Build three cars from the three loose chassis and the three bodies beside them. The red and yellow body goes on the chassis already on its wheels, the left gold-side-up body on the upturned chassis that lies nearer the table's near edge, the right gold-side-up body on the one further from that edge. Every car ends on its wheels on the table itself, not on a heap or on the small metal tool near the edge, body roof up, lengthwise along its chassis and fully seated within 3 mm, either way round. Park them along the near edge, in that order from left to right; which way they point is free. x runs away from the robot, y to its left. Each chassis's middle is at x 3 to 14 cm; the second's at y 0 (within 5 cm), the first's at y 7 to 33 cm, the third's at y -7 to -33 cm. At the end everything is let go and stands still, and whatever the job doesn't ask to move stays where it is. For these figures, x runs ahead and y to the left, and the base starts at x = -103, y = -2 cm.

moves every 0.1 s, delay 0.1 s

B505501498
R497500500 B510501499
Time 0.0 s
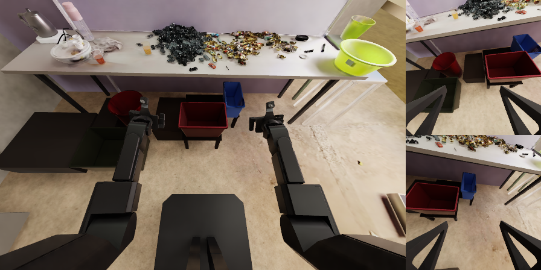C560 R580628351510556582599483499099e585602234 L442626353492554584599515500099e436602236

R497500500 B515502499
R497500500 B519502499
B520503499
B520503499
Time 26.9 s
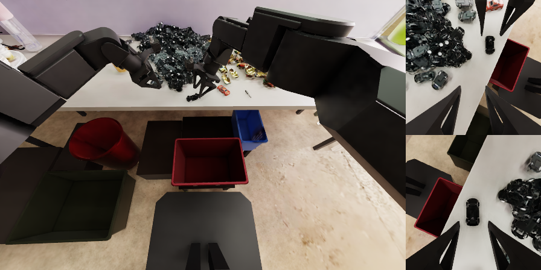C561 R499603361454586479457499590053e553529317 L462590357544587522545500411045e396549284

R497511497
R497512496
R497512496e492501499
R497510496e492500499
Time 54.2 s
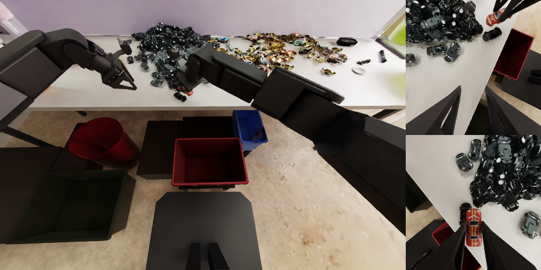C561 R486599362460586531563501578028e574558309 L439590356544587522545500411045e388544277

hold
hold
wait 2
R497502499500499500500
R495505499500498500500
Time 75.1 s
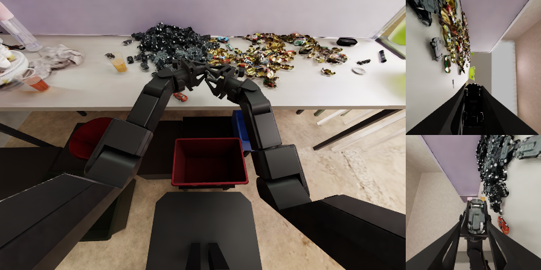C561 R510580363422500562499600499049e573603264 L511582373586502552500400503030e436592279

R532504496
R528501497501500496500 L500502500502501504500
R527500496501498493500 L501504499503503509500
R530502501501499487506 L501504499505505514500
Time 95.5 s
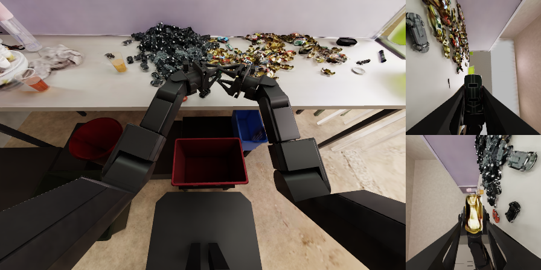C561 R520581362412501548500600498048e585599267 L522582370585500552500400499031e446596277

R526502494
R538503493500500498500
R531504497500501497500
R525503498501500495500 L498501500502502504500
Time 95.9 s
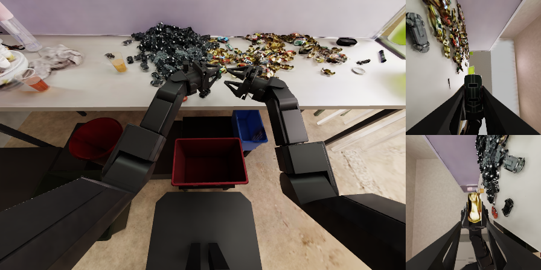C561 R530581360412502548501600498048e590599264 L522582370585500552500400499031e445596277

R523502496502498494500 L496502499503504508500
R524503500505497489506 L491504501505505515500
R521504504506496485506 L485500504508505518500
R510505507506495483500 L485495504509506518500
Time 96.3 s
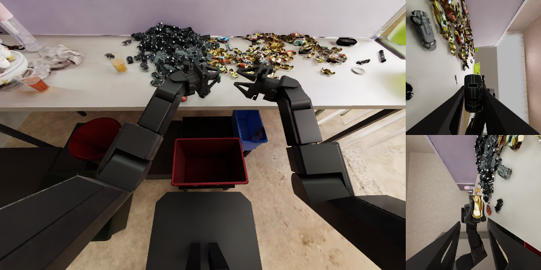C561 R538582359411509544511599504053e597595265 L520585368588512547516401495031e441593279

R503505507506494482500 L487497502508506518500
R502507507505494481500 L488499502508506518500
R504508507506494481500 L487499502508506518500
R505506508506493482500 L487499502508506518500
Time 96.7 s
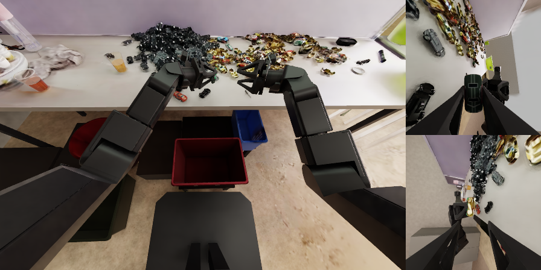C561 R538582361411526538534593517053e603588271 L517586368587529540538409483031e433586285

R505508508505494482500 L487499502508506518500
R506508508506495481500e508484515 L487499502508507518500
R506508507506494482500 L487499502508507518500
R505506507505494483500 L486499503508506518500
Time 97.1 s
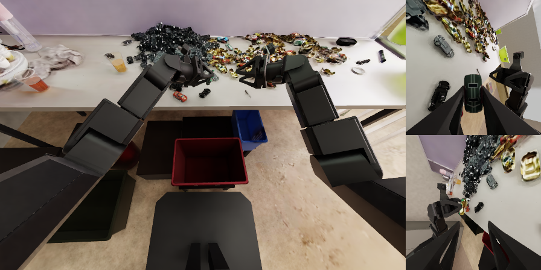C561 R538583364416543533552580529053e606582277 L513588367581547535557423471031e428578289

R507507508505494481500 L486499502508506518500
R508506508506494481500 L486499502508506518500
R508507508506495482500 L486499503508506518500e492483509
R507508507506494482500 L485500503508506518500e492484508
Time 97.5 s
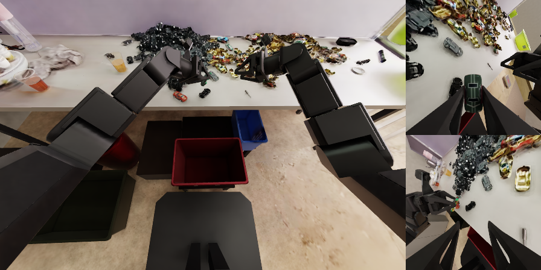C561 R540584366425559531566562541053e608575283 L508590367570564533572444459031e424571293

R508508507506494482500 L486501501507506516500
R508507508506495482500 L483502502507506518500
R509507508506495481500e508476513 L482501503507506518500
R509506507506494481500e508474513 L484500503508507518500
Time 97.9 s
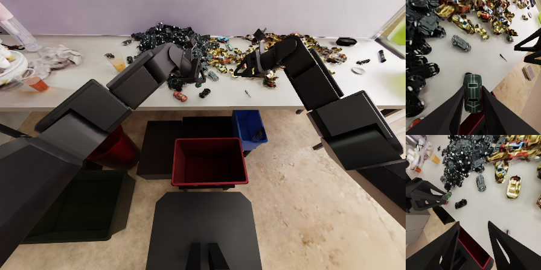C561 R540586369438572531574541553053e609568287 L504593367556576533578465448031e422566296

R511505508506494481500 L484501502508506517500
R510506508506495482500 L483502502507506517500
R509508507506495482500 L484503502507506517500
R508507507506495482500 L489503504506504514500
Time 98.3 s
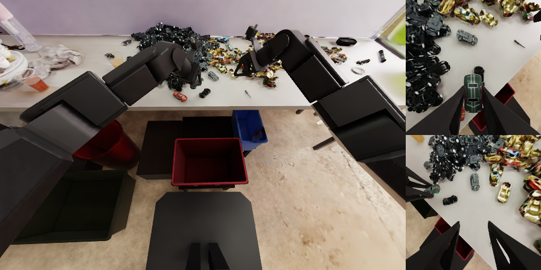C561 R542587371454582534576517563053e610561292 L499595366540584536578489439031e420560298

R508505508506495482500 L494504502505504511500
R505503505503497489500e502482508 L500505502504502507500
R505503502501499495500e504486504 L504505502502501504500
R507504500500500497500 L507503503
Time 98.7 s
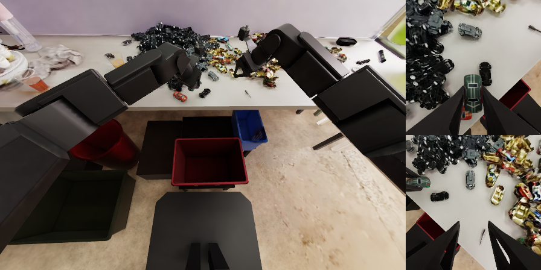C561 R542587373464586537573502568053e609557295 L498598366533587538577499436031e421558300

R510504501 L508503503
R507503501 L510503503
R506503501 L509505503
R505502501 L508506503
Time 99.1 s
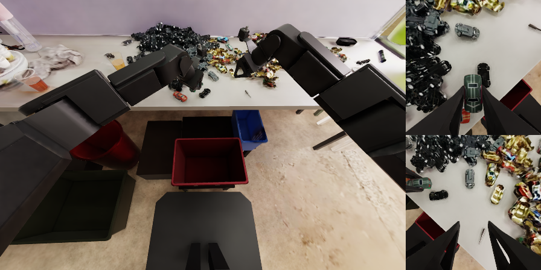C561 R543588373465586536573501568053e610555295 L500599366533586538576500435031e422559300

R504501501e504491502 L508506503
R502501501e504491502 L507505502
R503501500 L504504502
L503504502
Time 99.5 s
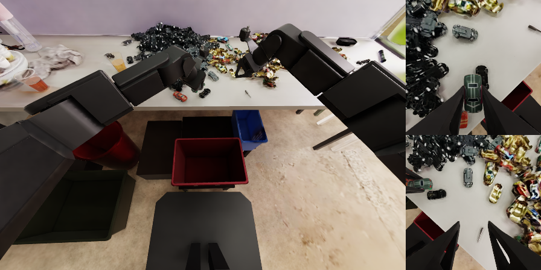C561 R544588373466587537574500568053e611553295 L502600366533586538576500435031e424559301

R499502499 L502503502
R499500500 L503503501
L503503501
R499502499 L503502501
L501501501
hold
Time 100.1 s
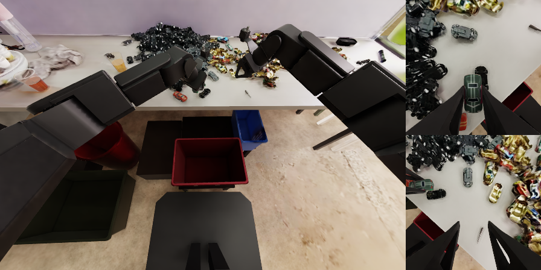C561 R544588373466587537574500567053e611553295 L502600367532587538576500435031e425559301

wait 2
L502502501
L504504502
L507507502
L507508501
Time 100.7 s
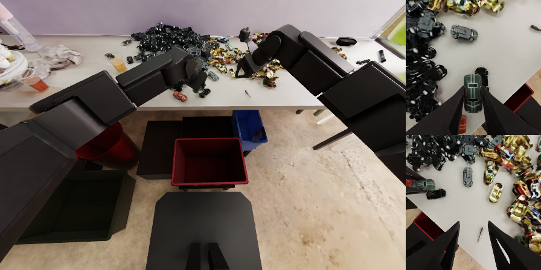C561 R544588373466587537574500567053e611553295 L504601368532586539577501436031e426559302

L505507500
L503507499
L503508499
L504508498
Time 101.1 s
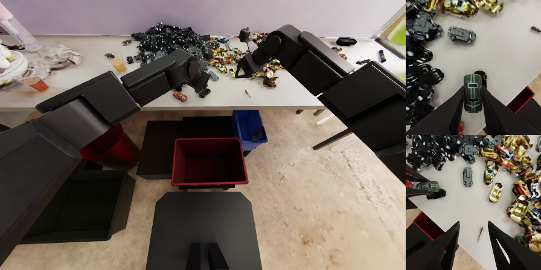C561 R544588373466587537574500567053e611553295 L505603368532586539577501436031e428560302

L506508497
L506508498
L504507498
L502506498
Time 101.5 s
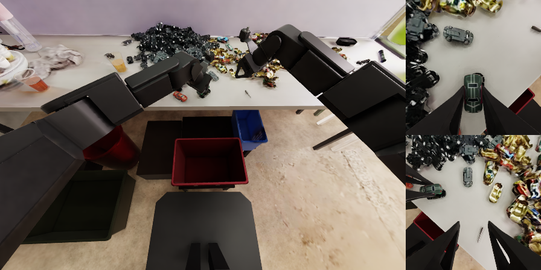C561 R544588373466587537574500567053e611553295 L508604368532586539576501435031e429561303

L500504499
L500504499
L500503498
L500503498
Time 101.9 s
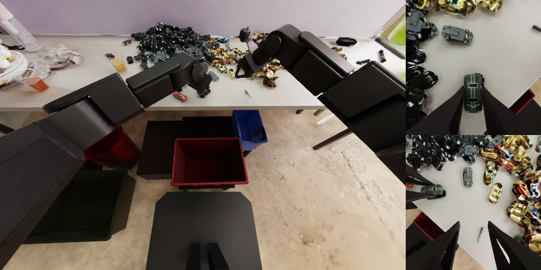C561 R544588373466587537574500567053e611553295 L508605368532586539576501436031e430561303

L500503498
L500502499
hold
hold
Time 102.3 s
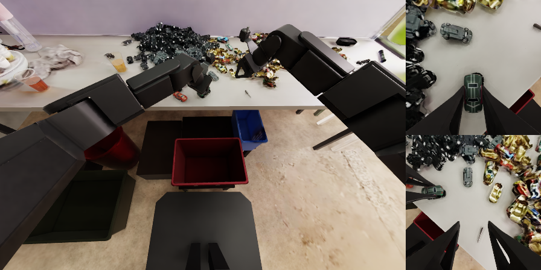C561 R544588373466587537574500567053e611553295 L508605368532586539576501435031e430561302

hold
L501501500
L503502500
L504504499
L505505499
L503506499
L503505500
L501504501
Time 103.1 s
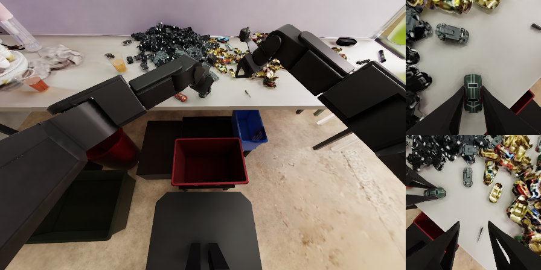C561 R544588373466587537574500567053e611553295 L509607367532586539576500435031e431562303

L501502501
L499502501
hold
hold
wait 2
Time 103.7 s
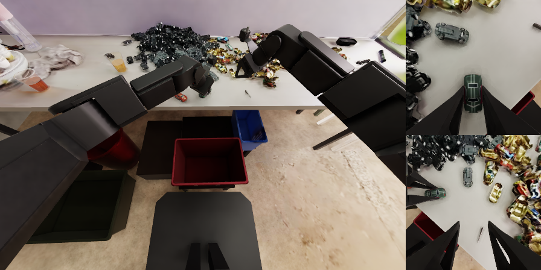C561 R544588373466587537574500567053e611553295 L509607367532587539576500436031e431562303

hold
hold
L501501500500500500514
L501500500500500500514
L500500500500500500510
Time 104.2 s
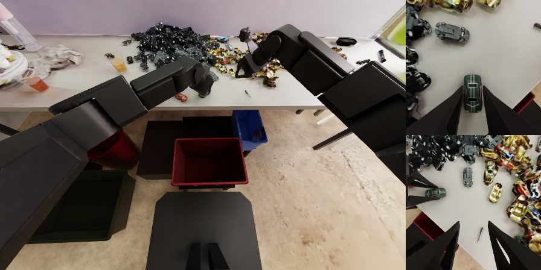C561 R544588373466587537574500567053e611553295 L510607367532587538576500436044e431562303

L500500500
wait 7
L500498500
L500496500
L500488500
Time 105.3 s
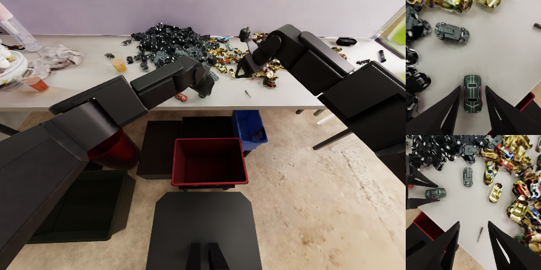C561 R544588373466587537574500567053e611553295 L509607367532587538577500436045e431562303

L500481500
L495472500
L487468500
R492503506e493495508 L473473498
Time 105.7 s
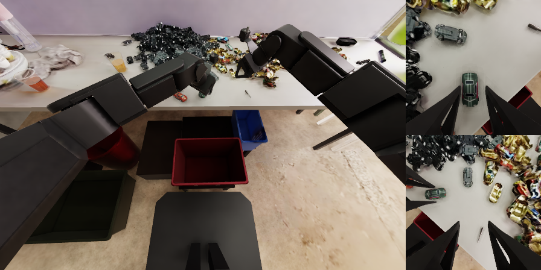C561 R544588373466587537574500567053e610553296 L511602365532588537575501434045e429560303

R483504513e484495513 L457478499
R485505513 L461483500
R476507514 L465485498
R475511517 L466486494
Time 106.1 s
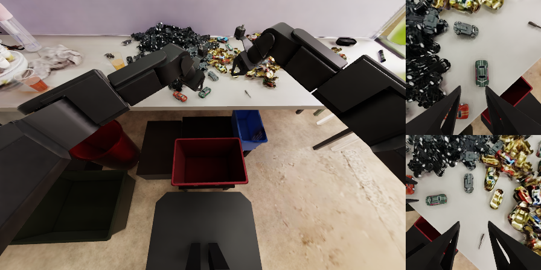C561 R538589377465586537574501567053e605551300 L498597364531587537576501435045e419557299

R472510520 L457487493
R482507512 L466492497
R486510511 L483497498
R487513514 L497499497
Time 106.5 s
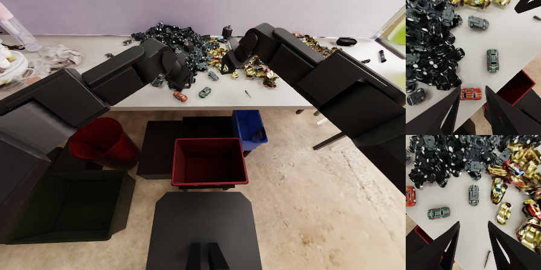C561 R530591383465586537573501568053e596551305 L487594363530587539577502436045e412555296

R485514514 L498498497
R485514509 L498498498
R491514507 L498498499
R496514506 L497499500
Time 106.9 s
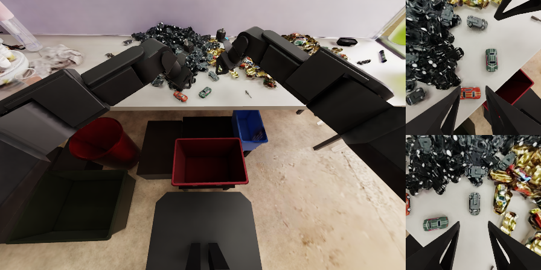C561 R525596387465586537574501567053e591551307 L488594362532587538576501435045e411556295

R496512504 L497500500
R495510503 L496501500
R494510502 L496501500
R495511502 L498501500
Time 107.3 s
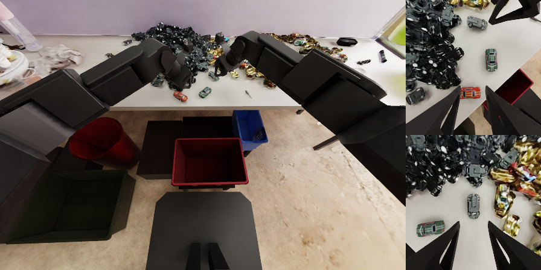C561 R525599388465586537574501567053e588551308 L488593362531587538576501435045e411556295

R495511502
R496510501
R497508500
R497505500
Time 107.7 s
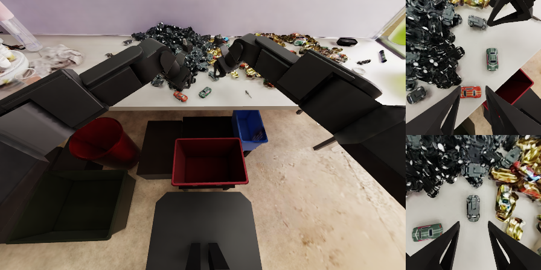C561 R524600389466586537574501567053e587551309 L488593362531587538576501435045e411556295

R497505499
R496504499
R496504499
R497504499
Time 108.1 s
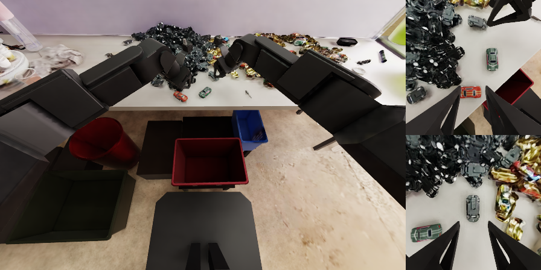C561 R524601389466586537574501567053e587551309 L488593362531587538576501435045e411556295

R499503500
R501502500
hold
hold
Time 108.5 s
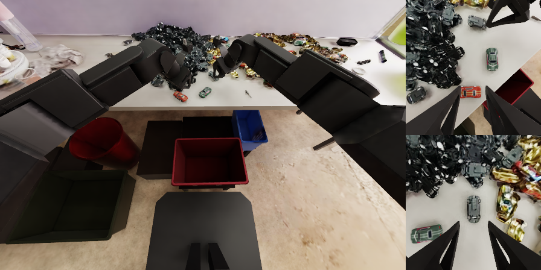C561 R524601389466587537574501567053e586551309 L488593362531587538576501435045e411556295

hold
R499502500
R498504501
R498506502
R498508502
R499510502
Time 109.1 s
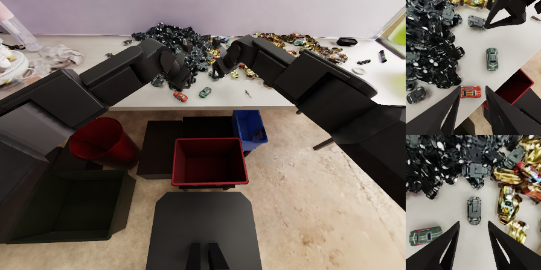C561 R523602390466586537574500567053e585552309 L488593362531587538576501435045e411556295

R499510502
R500507501
R499507501
R499509502
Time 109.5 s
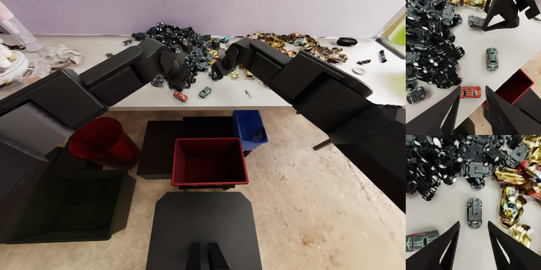C561 R522604391466586537574500567053e583552310 L488593362531587538576501435045e411556295

R500508501
R500507501
R500507502
R500506501
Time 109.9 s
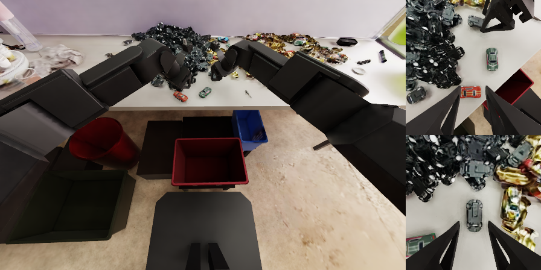C561 R522607392466586537574500567053e582552310 L488593362531587538576501435045e411556295

R500503500
hold
R501502500
R501502500
R501502500
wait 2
R500501500499501500495
R500501500499501500495
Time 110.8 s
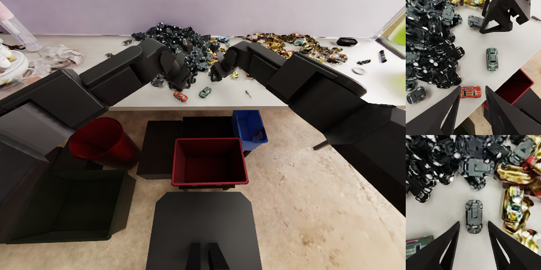C561 R522608392466587537574500567052e581552310 L488593362531587538576501435045e411556295

R499500500500500501493
R499500499500500501493
R500500500500500500493
R500501500500500500493
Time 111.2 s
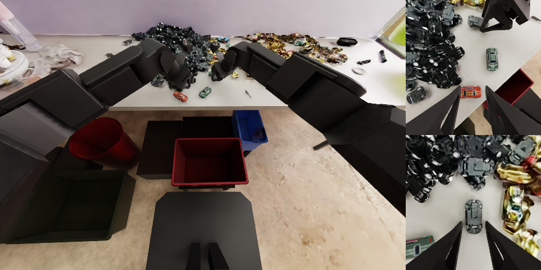C561 R522608392466587537574500567041e581552310 L488593362531587538576501435045e411556295

R500500500500500500493
R500500499500500500493
R500500500500500500493
R500500500500500500493
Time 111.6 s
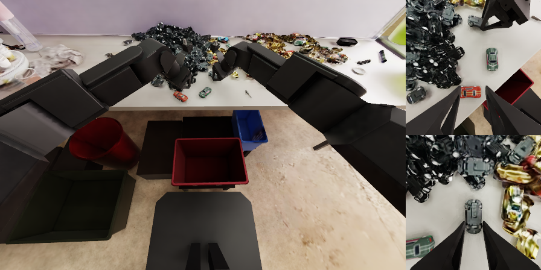C561 R522608392466587537575500567030e581552310 L488593362531587538576501435045e411556295

R500501500500500500493
R500501500500500500495
R500501500500500500495
R500497500500500500507 L502499501498498496507
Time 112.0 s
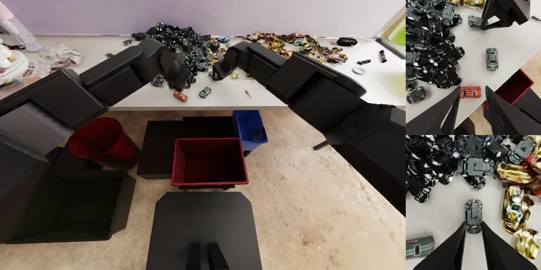C561 R522608392466587537575500567029e581552310 L488593362531587538576501435045e411556295

R500494500 L504499501497497491507
R500485499500500502500 L505498503496494486500
R500476499500500503500 L505501503493493484500
R503473498498502507500 L507500504493493483500
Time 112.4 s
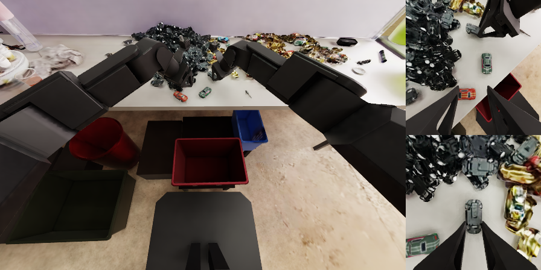C561 R520605389466587535574502567029e582552310 L490591361545582535578483440051e411559293

R505473496497504510500 L508499506493492483500
R506475493496505513500 L510500505493492483500
R505477489494504516500 L511501504493492482500
R506484486493504516500 L510501504493493482500
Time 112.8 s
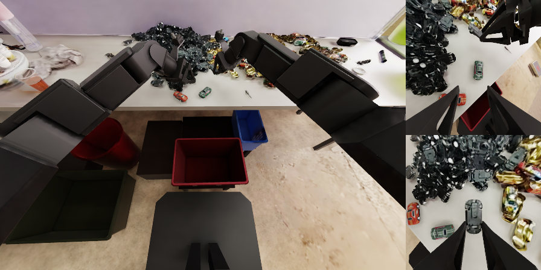C561 R521595386452583530575521562029e588554307 L494589363561572534576459450051e411564290

R507485486493505516500 L509502505493493483500
R505484487493505517500 L509501506492492483500
R505485488493505517500 L510500505492492482500
R505488490493506516500 L510501504493493482500e516526490
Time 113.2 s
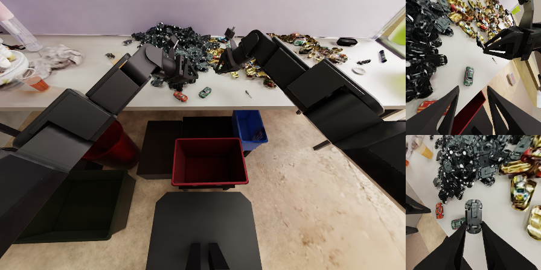C561 R522591380435573524571546553029e594560302 L497586364574557535567436462051e414572287

R506490491493506516500e508522484 L510502504492493482500e517527489
R505492491493505517500e506523484 L511502504492492481500
R504492491493506518500 L510501505493493482500
R504494491493505516500 L509501504492493482500
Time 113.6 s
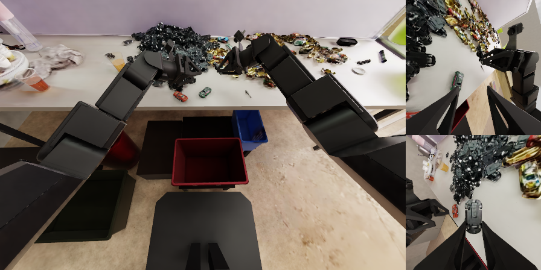C561 R522588376422559521562568540029e596568296 L501584365584540537551418473051e420580283

R506492492493505516500 L509502505491492483500
R507493493493506516500 L510502503492493482500
R507493493493506516500 L511501504493493482500
R507494492493506516500 L509503504492493482500
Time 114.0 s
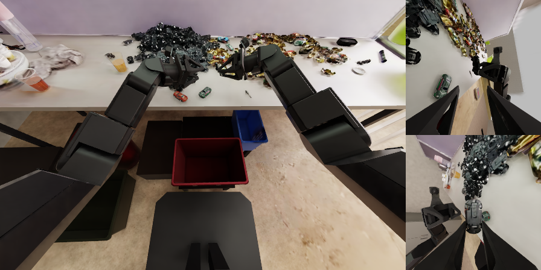C561 R523586372411541521546585527029e597575290 L504582366588522543531406485051e426587279

R507493492493506517500 L510502504491493482500
R506492491493506517500 L511503504492494483500
R505493492493506516500 L513503504493494484500
R503492492494505516500 L516505506494495489500
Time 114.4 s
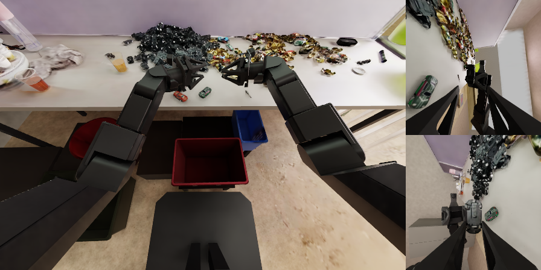C561 R525585368406523525526596513029e598582283 L508580368587505550508400495051e434593276

R501492493494504515500 L517506505495498493500
R499493494496503511500 L514505505496499495500e520506500
R500494496498502508500e491512491 L511505506498499497500e517505501
R500493497498502507500e492511493 L511505505
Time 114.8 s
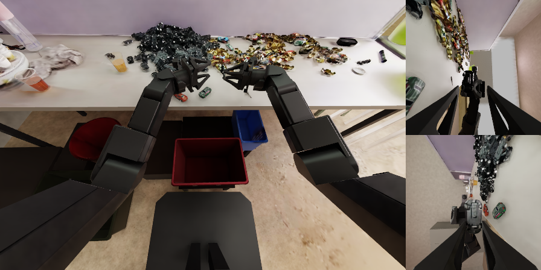C561 R526583365405510528512599505029e596587278 L513579369586500551501400498051e440596275

R500494498498502506500 L510508504
R500494497499501506500 L509506504
R501494499499502506500 L511505504
R500496498498502506500 L512503505
